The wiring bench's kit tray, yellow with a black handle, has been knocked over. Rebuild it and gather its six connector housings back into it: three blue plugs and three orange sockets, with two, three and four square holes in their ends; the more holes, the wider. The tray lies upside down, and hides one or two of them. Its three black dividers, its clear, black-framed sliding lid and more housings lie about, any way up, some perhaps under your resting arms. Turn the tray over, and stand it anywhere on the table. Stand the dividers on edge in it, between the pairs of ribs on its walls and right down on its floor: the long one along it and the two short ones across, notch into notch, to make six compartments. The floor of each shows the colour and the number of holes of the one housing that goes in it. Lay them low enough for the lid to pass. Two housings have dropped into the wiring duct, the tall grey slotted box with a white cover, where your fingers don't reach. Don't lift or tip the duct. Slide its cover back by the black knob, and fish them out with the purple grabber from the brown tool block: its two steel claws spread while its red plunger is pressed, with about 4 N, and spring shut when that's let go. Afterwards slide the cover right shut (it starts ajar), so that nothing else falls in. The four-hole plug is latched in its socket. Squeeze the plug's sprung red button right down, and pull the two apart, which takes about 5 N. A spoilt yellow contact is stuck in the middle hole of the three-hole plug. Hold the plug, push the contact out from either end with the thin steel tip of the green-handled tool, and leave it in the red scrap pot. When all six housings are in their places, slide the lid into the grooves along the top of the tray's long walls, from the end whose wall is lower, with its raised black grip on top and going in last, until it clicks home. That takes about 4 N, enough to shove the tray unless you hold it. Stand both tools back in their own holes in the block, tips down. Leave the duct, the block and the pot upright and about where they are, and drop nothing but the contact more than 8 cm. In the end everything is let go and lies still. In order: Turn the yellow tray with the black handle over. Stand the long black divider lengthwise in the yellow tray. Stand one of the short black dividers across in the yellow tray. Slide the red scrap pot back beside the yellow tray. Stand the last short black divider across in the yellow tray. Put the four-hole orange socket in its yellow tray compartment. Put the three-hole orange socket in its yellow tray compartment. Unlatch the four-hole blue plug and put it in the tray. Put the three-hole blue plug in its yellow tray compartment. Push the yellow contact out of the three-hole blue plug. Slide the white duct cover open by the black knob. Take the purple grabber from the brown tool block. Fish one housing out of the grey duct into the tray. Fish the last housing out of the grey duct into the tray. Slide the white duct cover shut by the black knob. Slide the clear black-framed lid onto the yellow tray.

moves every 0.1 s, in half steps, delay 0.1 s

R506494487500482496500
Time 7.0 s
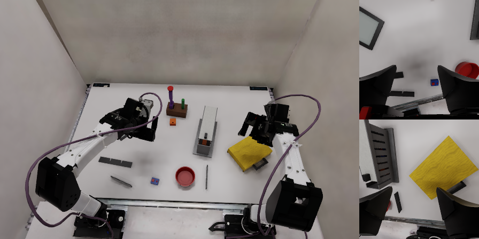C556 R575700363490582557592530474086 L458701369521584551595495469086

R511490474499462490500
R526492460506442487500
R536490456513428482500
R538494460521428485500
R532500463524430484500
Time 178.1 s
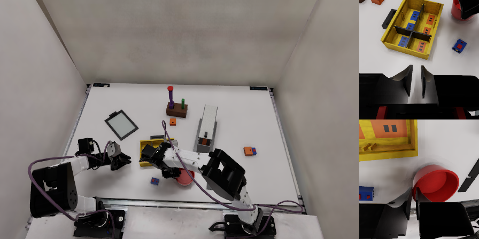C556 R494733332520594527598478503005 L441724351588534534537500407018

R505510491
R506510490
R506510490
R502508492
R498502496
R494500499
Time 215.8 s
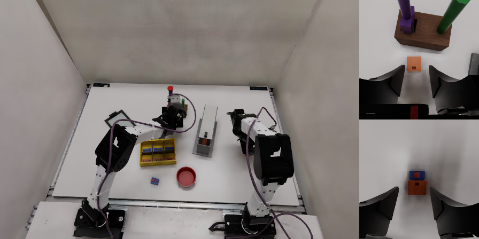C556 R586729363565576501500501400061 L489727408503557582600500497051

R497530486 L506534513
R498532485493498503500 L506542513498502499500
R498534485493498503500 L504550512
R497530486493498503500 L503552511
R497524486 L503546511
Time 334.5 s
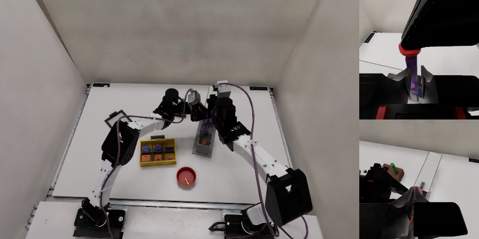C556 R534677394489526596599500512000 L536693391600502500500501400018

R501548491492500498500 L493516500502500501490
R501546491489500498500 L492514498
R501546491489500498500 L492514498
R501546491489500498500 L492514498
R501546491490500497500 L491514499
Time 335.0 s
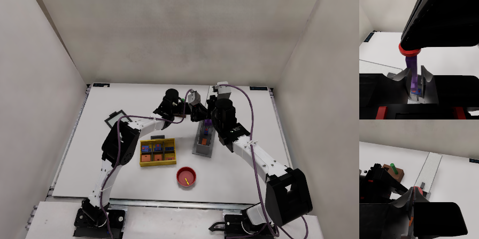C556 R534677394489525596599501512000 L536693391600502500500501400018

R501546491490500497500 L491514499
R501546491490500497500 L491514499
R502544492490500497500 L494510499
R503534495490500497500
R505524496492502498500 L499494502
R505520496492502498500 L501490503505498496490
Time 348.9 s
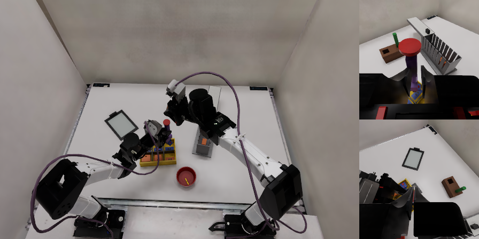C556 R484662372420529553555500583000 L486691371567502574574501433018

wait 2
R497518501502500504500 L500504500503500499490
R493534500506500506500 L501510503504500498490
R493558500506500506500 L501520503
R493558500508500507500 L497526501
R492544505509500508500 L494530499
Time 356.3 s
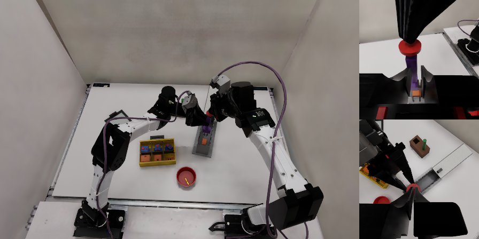C556 R529666376449551569581501559000 L531683373597502475475503403018

R492546502507496504500 L496562500
R491552499 L496556500499500502490
R492558493497496501500 L496536500
R494564487494498499500 L496516500504502498490
R495562485491498499500 L496508500505502496490
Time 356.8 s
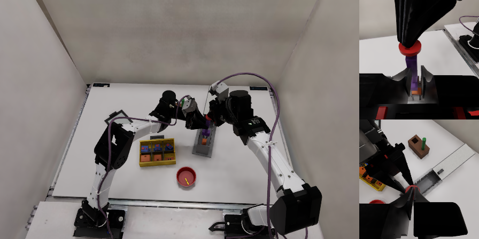C556 R529674378448548571581499559000 L531690374597502475475502403018

R496566484489498498500 L497504498507502497490
R497554486489498498500 L495510497504502498490
R497542486491498499500 L496514495503502499490
R497536486489498498500 L496514495
R498540485488498497500 L496512495
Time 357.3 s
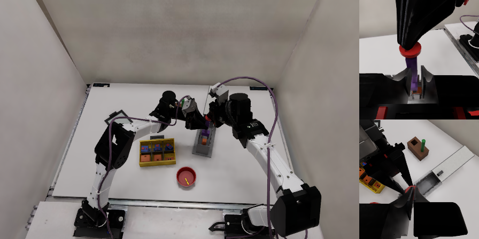C556 R529675378448545573581498559000 L531691374597503475475501403018

R497546482486498496500 L496512495
R497546482486498496500 L496512495
R497546482486498496500 L496512495
R499546483485498498500 L496510495
R499542483486498496500 L498508496
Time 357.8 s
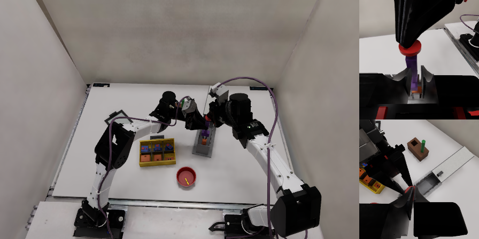C556 R529676378448545573580498559000 L531692374597503475475501403018

R499534486488498497500
R500526488489500498500 L501494503
R499522490492500498500 L501490503
R501520491492500498500 L501490503
R500516493494500499500 L501492505
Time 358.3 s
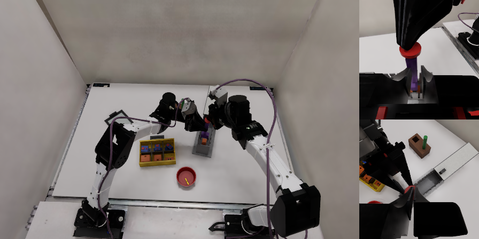C556 R528679377447547571580499560000 L531693373596503473473501404018

R501512494494500499500 L501494505
R501512494494500499500 L501492505
R501512494494500499500 L501492505
R501512494 L501494505
R500516496 L502498504
R499518497 L502504504
R499524497 L502510504
R499530497 L502516504
R499534497 L501520503
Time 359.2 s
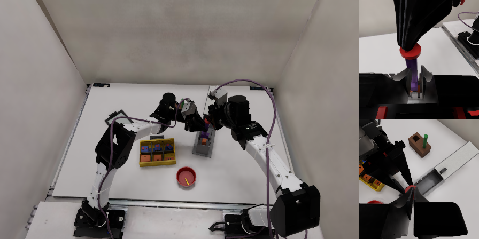C556 R528680377448547571580499560000 L531694373596503472472502404018

R500532500 L503518502
R499530502 L503516502
R499528502 L502516504
R498528503500500500500 L502516504
R501528503 L502516504
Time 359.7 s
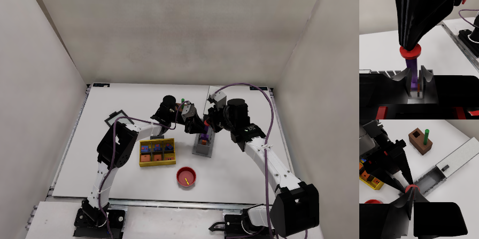C556 R528684376448548570580500560000 L531698373596503472472501404018

R500528504 L503516502
R500526504 L503514502
R501528503 L503514502
R502530501 L503516502
R502524501 L503512502
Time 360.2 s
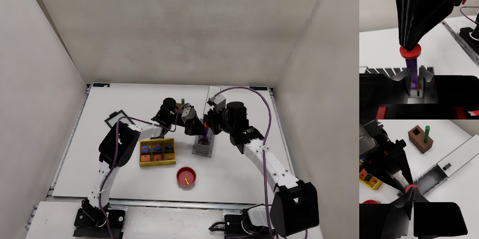C556 R528688376448548570580499560000 L531702372596503472472501404018

R501516503 L503504502
R501508503 L503496502
R500506504 L502494504
R500506504 L503494502
R500506504 L503494502
R501508503 L503494502
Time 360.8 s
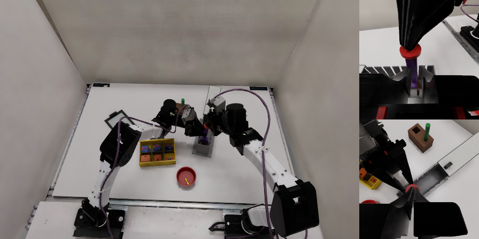C556 R529689376448548570580499560000 L531704372596503473473501404018

R499508502 L502494501
R499508502 L502496501
R499508502
R499510502
R499510502
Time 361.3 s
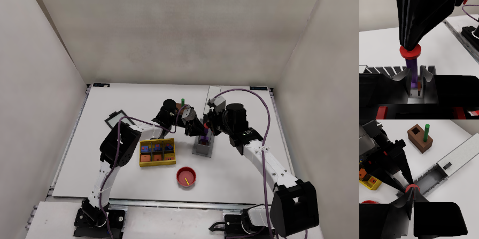C556 R529689376448548571580499560000 L531703373596503474473502404018

R495488509503498502500 L499516497493500503490
R492466516511498504500 L499536495489500507490
R490442520516498508500 L495552492484500511490
R488418523523498509500 L493566489477500514490
R488402523526496511500 L491570488476500516490
R487390525529496510500 L489578487473500518490
R488382523529496510500 L490578485472500520490
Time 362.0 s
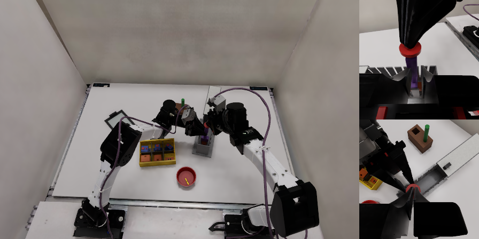C556 R529688376448549570580499560000 L531703373597502474474504403018

R487374525531496511500 L490576485472500520490
R487368525531496511500 L489572484472502520490
R488370523531496511500 L489570484472502520490
R489368522531496511500 L489566484470502522490
R490368520531496511500 L490560482469502521490
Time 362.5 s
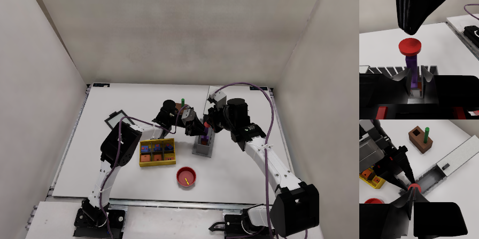C556 R529683376448550569580500560000 L531704374597502475474504403018

R491354518531496511500 L489544484468502523490
R491340518531498511500 L489528484468502523490
R491332518531498511500 L490510482468502523490
R491338518531498511500 L490490482468502523490
R494356513525498508500 L490468485472502520490
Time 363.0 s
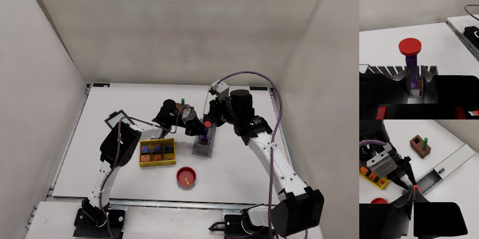C556 R528669376448548570580499560000 L531704374597503475475501403018

R497370510519498507500 L493448491476500516490
R498376503511498504500 L496418495485494510490
R502376497505498503500 L498402496491488507490
R503370495503500502500 L496396495492482505490
R506366494502500501500 L495392497493478503490
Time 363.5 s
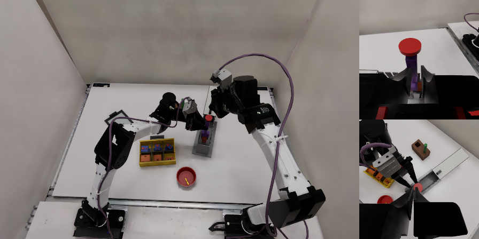C556 R529655375448552568580501560000 L531690375598503480480502402018

R502374504508500502500 L496396491495480501490
R502384513514500504500 L499400483493484500490
R503418511516500505500 L501440482488490504490
R503434511517500506500 L500476484483496509490
R503442511520500505500 L500508488480498514490
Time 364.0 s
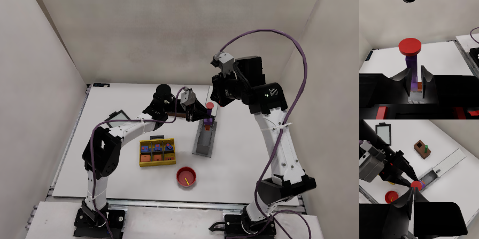C556 R528643375449558564580504560000 L531668375599497490491512401018

R501434514525500508500 L501526491477500514490
R500428519530500509500 L499526490477500514490
R499426521532500510500 L499522490480502514490
R498428522530500509500 L499520490481502512490
R497436521528500508500 L499516490484502511490
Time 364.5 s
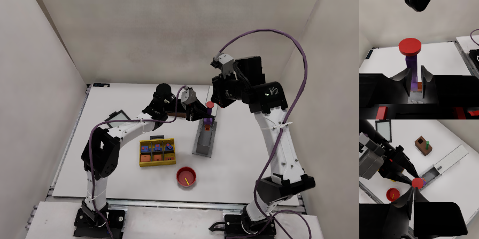C556 R529643373450559563580505560000 L531669375600499492492509401018

R496448519524500507500 L499514490488502509490
R498470515516500505500 L498512492490502508490
R499480509510500503500 L499508495495502504490
R500488504506500501500
R500494500 L498496499
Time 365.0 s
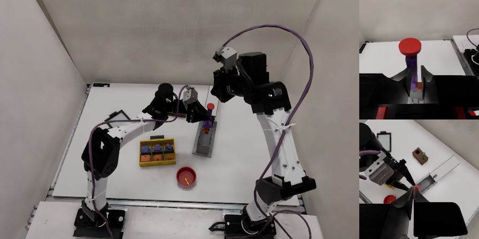C556 R528636376448551569580501560000 L531671374600503491491502400018

R499496497 L500494500
R500500496 L500494500
R500502496 L500494500
R499504497 L500494500
R499506497 L500496500
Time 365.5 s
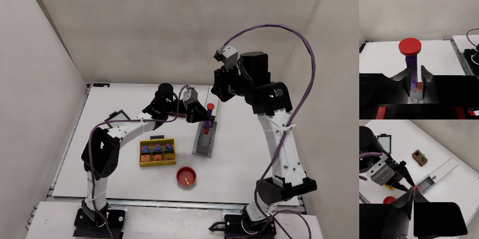C556 R528635376448549570580500560000 L531671374600503491491502400018

R500506500 L500496500
R500506500
R498506499
R500506500
R500506500
R500506500
R500506500
R475504492502488504500 L480494502502482497490
R451502485508478507500 L460492504502466497490
R425508473510466511500 L431500494499448497490
R405500464515458514500 L412510487497438498490
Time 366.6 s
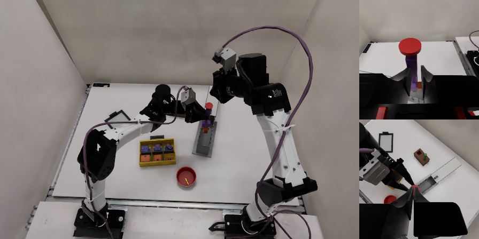C556 R526638375445550567578502563000 L528668373600501498498504400018

R394492459519454516500 L403524486493432500490
R392490458520454517500 L401534490490430501490
R394492459520454517500 L402540492489428503490
R394498459517454518500 L399546493487426502490
R396492459519454519500 L396548491487426502490
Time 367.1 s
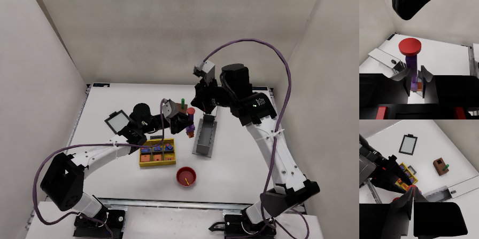C556 R508642367426543551558504581000 L509665365594499533533505406018

R395486458519452519500 L391550491487426502490
R399488458519454519500 L397556489487430502490
R400490461519456519500 L400566489487434502490
R419522472517464515500 L424592494486448503490
R436546482513472513500 L445612498488460504490
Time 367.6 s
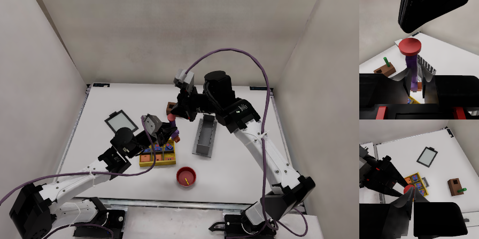C556 R490643359411533531534501594000 L492663357576493564565504424018

R460566497509482508500 L470626508488474504490
R478562501509490508500 L487626511492484502490
R488552497509492508500 L494624510492490505490
R493552491508494507500 L497630510490494508490
R495526492508494507500 L497600505491496507490
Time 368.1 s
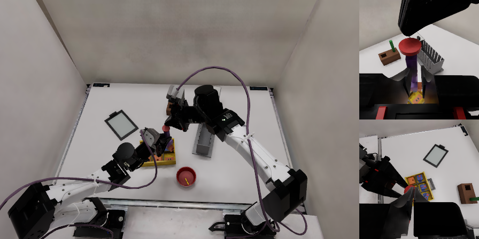C556 R485661358409534523526504597000 L487681356568498573573503432018

R493504496509496508500 L496566502493496503490
R491482499510496506500 L495538501
R494480499510498506500 L495530501
R496486495507498504500 L496540500493498503490
R496486495506498506500 L496546500491498507490
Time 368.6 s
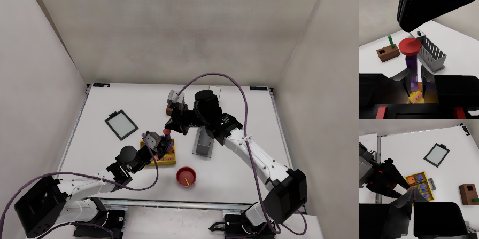C556 R485664358408532523525502597000 L487686357568498573573503432018

R496488495505498503500 L496544500491498507490
R496496495 L496536500494498506490
R498500496 L497518501
R497504498
R500504500 L500494500
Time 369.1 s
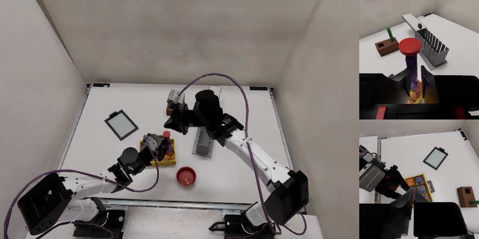C556 R484662357407530523524500597000 L486692357567503574574502433018

R500504500 L500494500
R500504500 L500496500
hold
hold
R500504500
R500504500
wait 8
R496522502501500503500 L502502501501500498490
R492540505504500505500 L502506501503500495490
R492562505504500505500 L502518501
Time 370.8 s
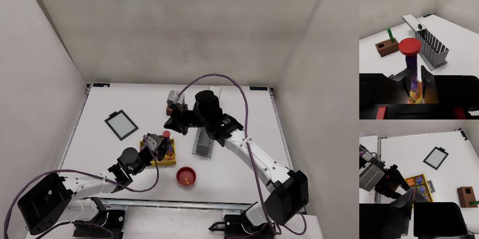C556 R484664357407530522524500597000 L486691357567501574574502433018

R492558505508500507500 L502534501
R493546508509500508500 L500548500
R492538509509500508500 L500546500
R492526509509500508500 L501542498
R492520509508500507500 L501540498
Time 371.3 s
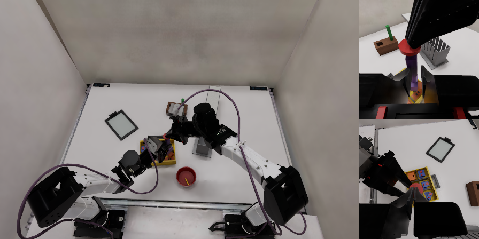C556 R484680356408532521523502597000 L486696357567501574574502433018

R492524509506502506500 L501536498
R492530509 L501530498
R496548507498502499500 L503502499504500493490
R501560505493504496500 L504482500509500489490
R505572503487504490500 L503462502514500485490
